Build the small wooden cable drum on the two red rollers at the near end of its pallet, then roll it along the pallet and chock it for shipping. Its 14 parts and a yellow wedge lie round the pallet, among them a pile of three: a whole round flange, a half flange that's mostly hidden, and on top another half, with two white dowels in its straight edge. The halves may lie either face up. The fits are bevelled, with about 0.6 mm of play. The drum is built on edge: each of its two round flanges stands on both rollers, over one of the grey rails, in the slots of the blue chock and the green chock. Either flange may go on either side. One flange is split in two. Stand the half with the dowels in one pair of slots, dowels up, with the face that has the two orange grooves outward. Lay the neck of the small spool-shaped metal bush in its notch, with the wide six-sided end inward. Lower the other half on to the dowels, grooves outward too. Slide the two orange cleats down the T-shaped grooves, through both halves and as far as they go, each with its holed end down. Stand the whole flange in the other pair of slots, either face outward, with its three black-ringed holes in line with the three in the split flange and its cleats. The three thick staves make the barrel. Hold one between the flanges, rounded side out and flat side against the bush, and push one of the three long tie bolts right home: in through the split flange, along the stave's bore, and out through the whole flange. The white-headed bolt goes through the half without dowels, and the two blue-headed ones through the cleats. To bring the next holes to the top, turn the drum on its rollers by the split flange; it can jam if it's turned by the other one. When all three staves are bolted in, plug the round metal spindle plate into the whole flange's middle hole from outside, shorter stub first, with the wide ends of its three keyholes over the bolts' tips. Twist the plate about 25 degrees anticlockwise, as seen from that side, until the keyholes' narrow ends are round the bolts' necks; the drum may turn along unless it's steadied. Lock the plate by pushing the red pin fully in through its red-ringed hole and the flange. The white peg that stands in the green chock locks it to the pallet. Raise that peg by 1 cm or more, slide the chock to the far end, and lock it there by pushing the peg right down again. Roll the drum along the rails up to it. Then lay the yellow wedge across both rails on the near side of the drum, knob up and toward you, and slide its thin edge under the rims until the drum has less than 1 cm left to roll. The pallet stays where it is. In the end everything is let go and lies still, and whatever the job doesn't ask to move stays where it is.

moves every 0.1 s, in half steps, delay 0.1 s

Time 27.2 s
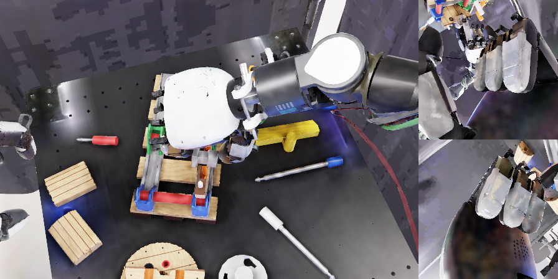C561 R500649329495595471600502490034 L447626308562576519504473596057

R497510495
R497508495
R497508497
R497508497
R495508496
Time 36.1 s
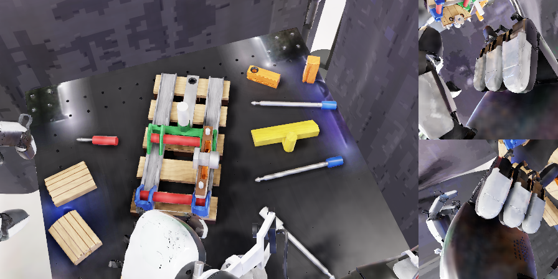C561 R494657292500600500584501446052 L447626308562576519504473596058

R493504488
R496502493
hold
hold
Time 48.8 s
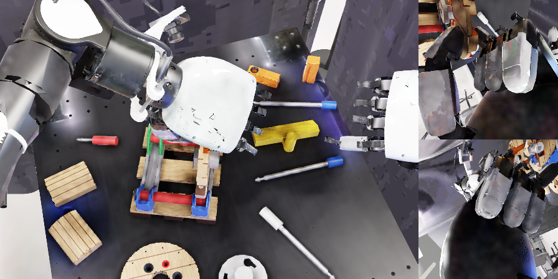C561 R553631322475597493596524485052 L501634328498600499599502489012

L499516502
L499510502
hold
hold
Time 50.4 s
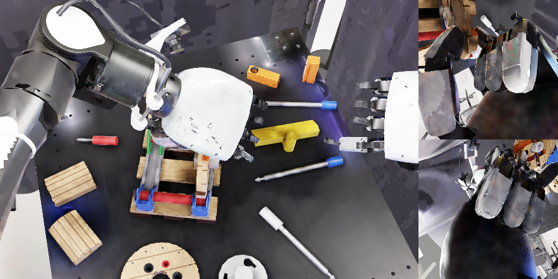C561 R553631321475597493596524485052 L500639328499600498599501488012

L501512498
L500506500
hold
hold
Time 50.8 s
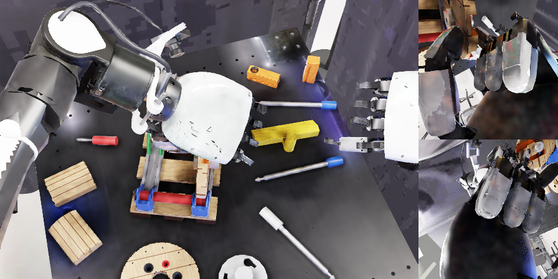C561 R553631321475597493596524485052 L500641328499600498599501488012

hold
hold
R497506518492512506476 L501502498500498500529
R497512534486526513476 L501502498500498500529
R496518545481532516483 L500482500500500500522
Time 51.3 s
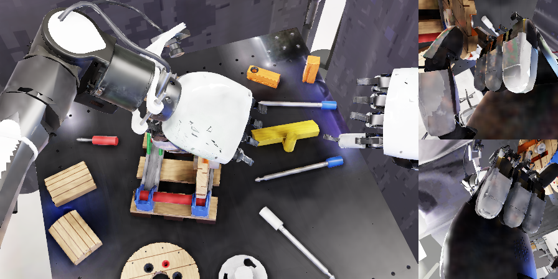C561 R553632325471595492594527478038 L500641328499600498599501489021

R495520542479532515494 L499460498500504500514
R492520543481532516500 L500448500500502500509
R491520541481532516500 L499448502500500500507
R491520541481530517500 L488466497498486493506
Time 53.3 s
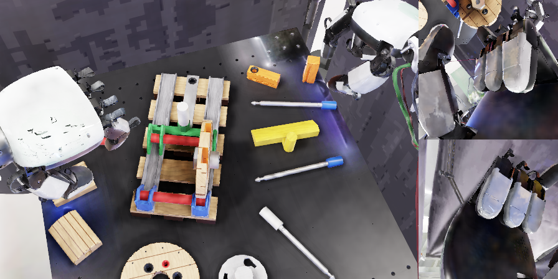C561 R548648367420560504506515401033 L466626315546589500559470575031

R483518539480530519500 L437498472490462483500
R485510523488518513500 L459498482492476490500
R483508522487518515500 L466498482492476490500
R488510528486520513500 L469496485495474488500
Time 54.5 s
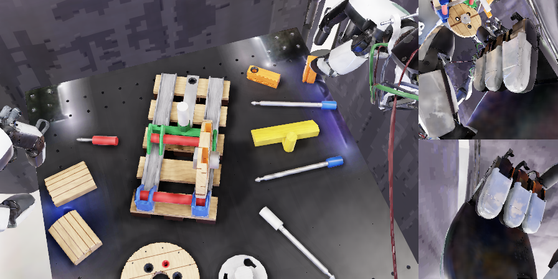C561 R545652376415550516481500402033 L449626309560579516513471595031

L490496491494482490500
L496498493497492495500
L499498496
hold
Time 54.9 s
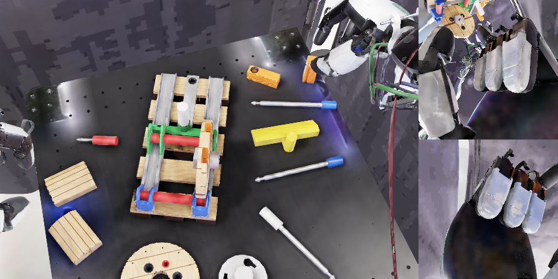C561 R545652376415550516481500402033 L448626308561577519504473596031

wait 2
R500514500
R500524500
R504528501
R502526501
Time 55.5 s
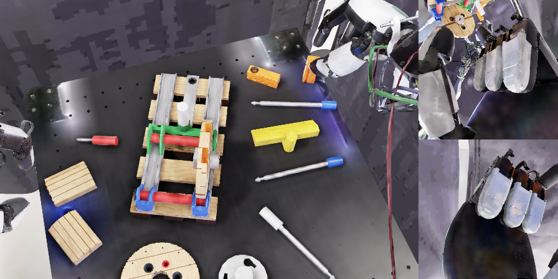C561 R545654376415549516481499402033 L448626308562577519504473596031

R500522500
R502520501
R502516501
R502514501501500498493
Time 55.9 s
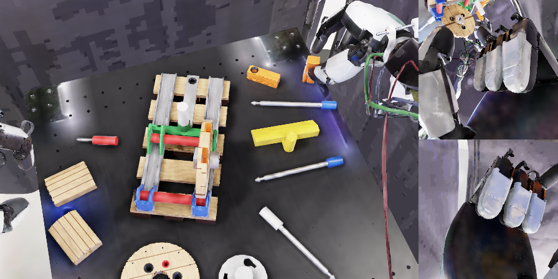C561 R545658376415550516481499402033 L448626308562577519504473596031

R502516501501500498493
R502514501501500498495
R500510500501498498474
R500504500500500500475
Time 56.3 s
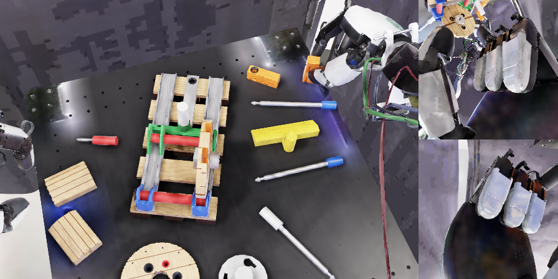C561 R545660376415550516481499402017 L448626308562577519504473596031

R502502501501500498485
R502502501500500500489
R502502501500500500489
R502502501501500498489
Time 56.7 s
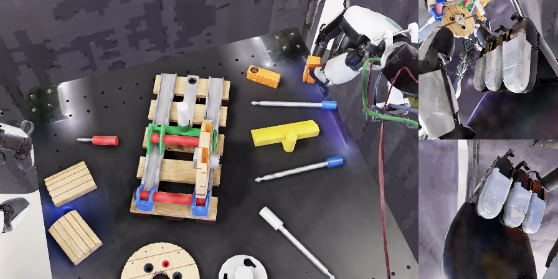C561 R545660376415550516481499402015 L448626308562577519504473596031

hold
hold
hold
hold
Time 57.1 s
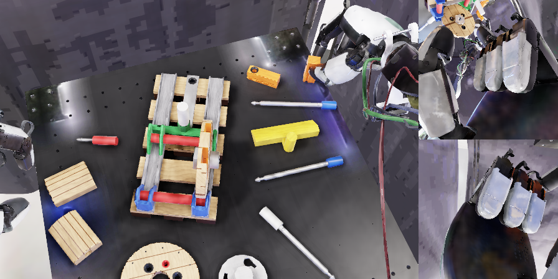C561 R545660376415550516482500402014 L448626308562577519504473596031

R474472472
R450444442500498500490
R428426424495496509490
R428422424497498510490
R435422428498500508490
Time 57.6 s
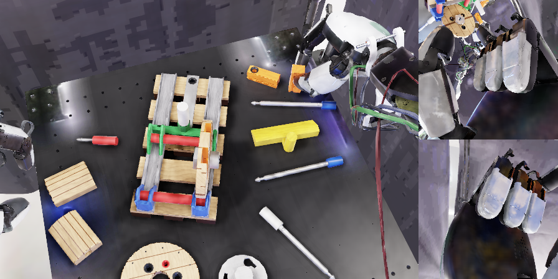C561 R534650363416553512485499401014 L448626308562577519504473596031

R437422429498500506490
R433424426498498506490
R431426425498498506490
R428428422496498505490
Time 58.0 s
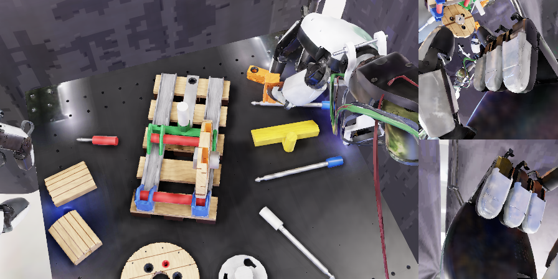C561 R521637349415552510487499401014 L448626308562577519504473596031

R424428421496496505490
R425428419498496506490
R422428416498494506490
R448460448
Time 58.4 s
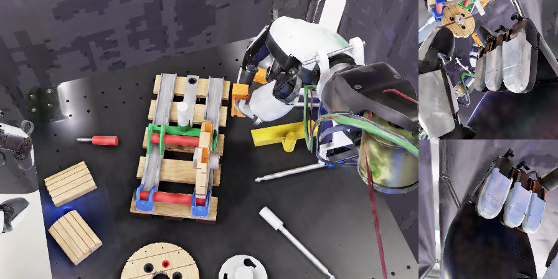C561 R509624335415551508489498401014 L448626308562577519504473596031

R472492480
R494514500
R502512509
R500502506
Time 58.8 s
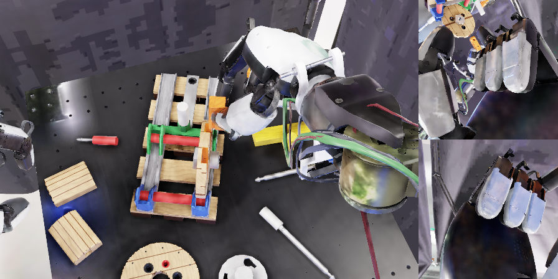C561 R505624332414551507490497401014 L448626308562577519504473596031

hold
R498496501
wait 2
R498504499499504502490
R497512497498506501490
R497518495
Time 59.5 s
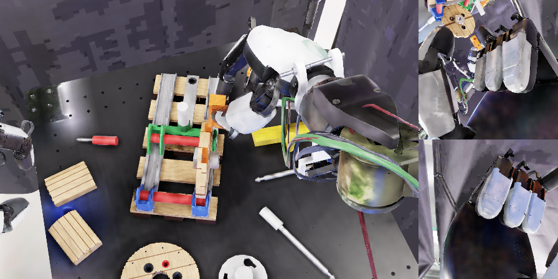C561 R505625333414549509488497401014 L448626308562577519504473596031

R497520497
R498524499
R496526499
R496520499
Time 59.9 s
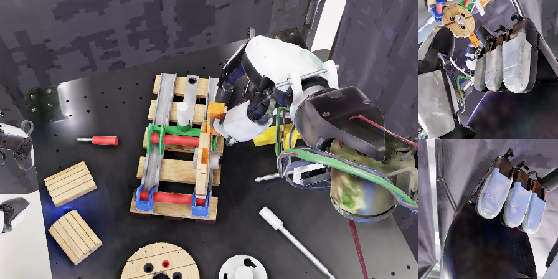C561 R504629332414550509487496401014 L448626308562577519504473596031

R496516499
R498514501
R498516499
R498510499
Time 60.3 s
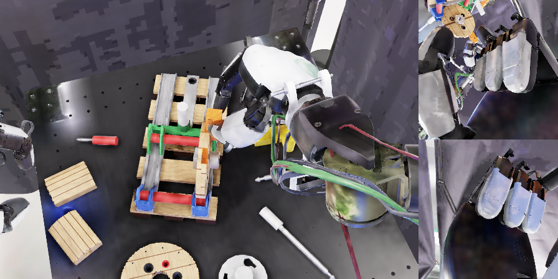C561 R504632332414550509487496401014 L448626308562577519504473596031

R498510499
R500512500
R500512500
R500506500
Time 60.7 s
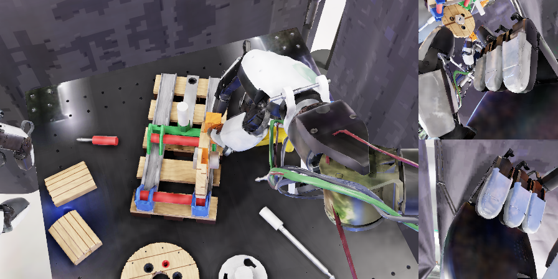C561 R504634332414550509488496401014 L448626308562577519504473596032

hold
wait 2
R500506500
R502510501
R502514499
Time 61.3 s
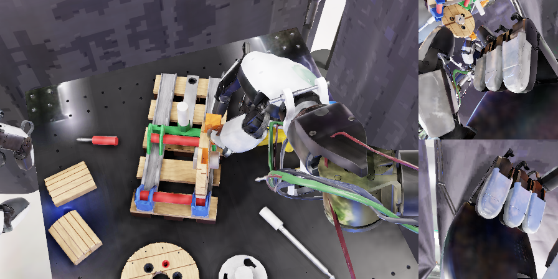C561 R504635332414550509488496401014 L448626308562577519504473596032

R502514499
R505512497501500498517
R509508498499500498517
R511510497499500498514
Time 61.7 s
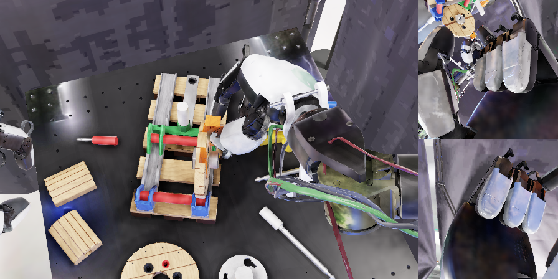C561 R504635333413549510488498401017 L448626308562577519504473596032

R509510496498500499509
R509490496498500499507
R511468499499502498505
R532474521498506491511
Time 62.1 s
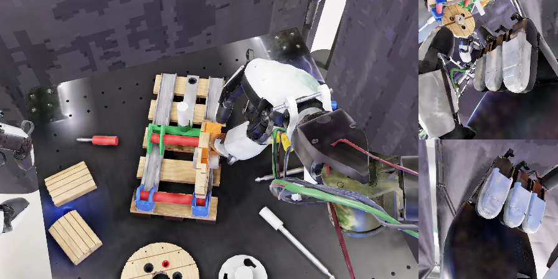C561 R505635331414551508488496401022 L448626308562577519504473596032

R551492539496512484511
R563506551495516482510
R554508561495514482507
R541504569495512482506
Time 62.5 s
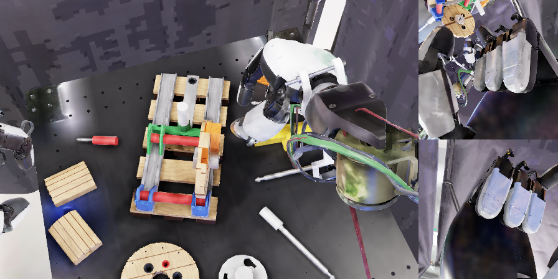C561 R515635340423562512482496402028 L448626308562577519504473596032

R528504564496510484505
R516508561495508486505
R512516563495508486505
R511516565495508488500
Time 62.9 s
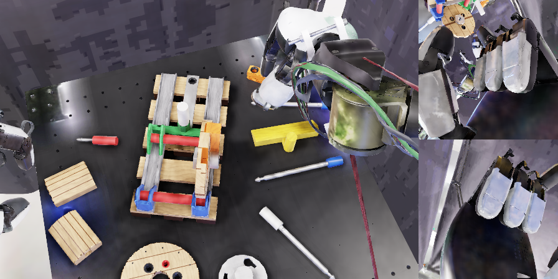C561 R521637353432571515475497403029 L448626308562577519504473596032

R507526564495508486500
R503534563496508484500
R498540560496508484500
R492550552495508486500
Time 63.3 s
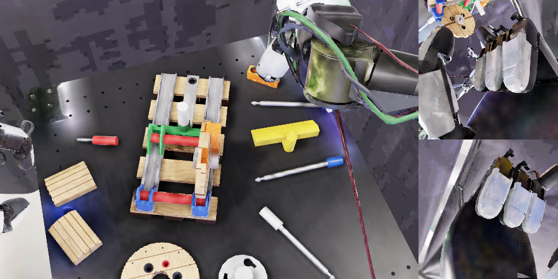C561 R524642366441579518469498405029 L448626308562577519504473596032

R488554544495506486500
R486554536495504488500
R483538522496504493500
R484534514497502495500
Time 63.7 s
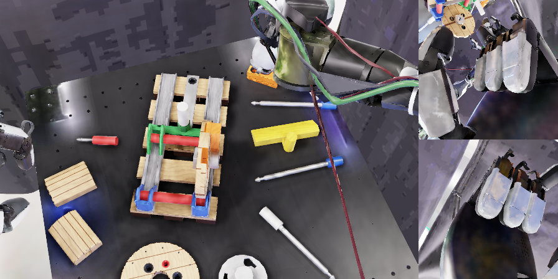C561 R524651374448584518465499407029 L448626308562577519504473596032

R487532511499502496500
R490532508499502496500
R492528506499502496500
R492520506
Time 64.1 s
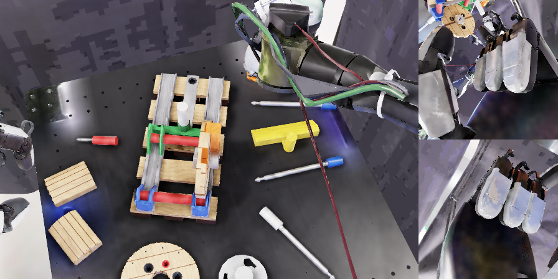C561 R522656376451585519463499407029 L448626308562577519504473596032

R493518504499500498500
R495516505499500498500
R495516503499502496500
R495516503
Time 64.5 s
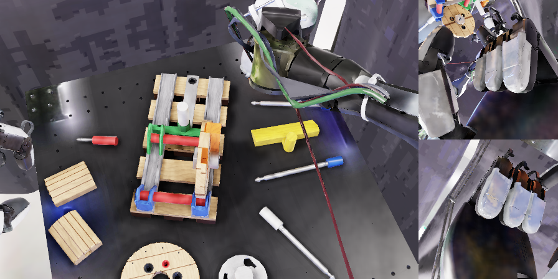C561 R522659377453586519462500407029 L448626308562577519504473596032

R494514500
R496508499
hold
hold
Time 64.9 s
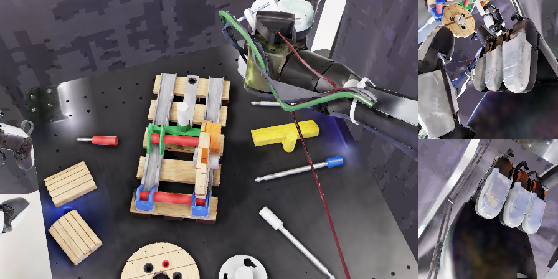C561 R521661378454586519462500407029 L448626308562577519504473596032

hold
R500514500
R498524499
R499524498
R497520497
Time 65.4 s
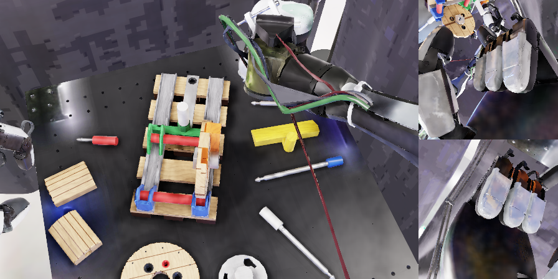C561 R521664377454587519462500408029 L448626308562577519504473596032

R498516499
R499516502
R500512500
R500512500500500500493
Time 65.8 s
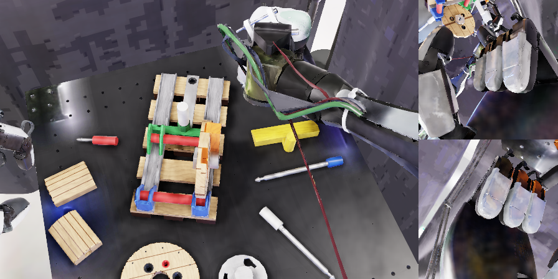C561 R521667378454587519462500408029 L448626308562577519504473596032

R498514499500500500493
R500514500
R498508499500500500474
R498504499500498500475
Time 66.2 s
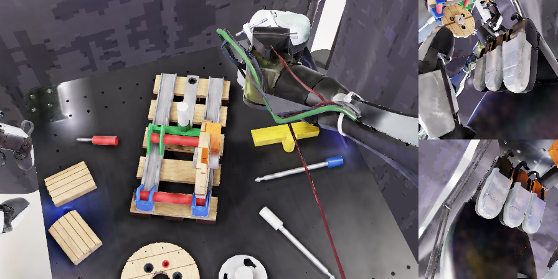C561 R521668378453586519462500408017 L448626308562577519504473596032

R501502498500498500485
R501502498500500500489
R501502498500500500489
R500502500500500500489
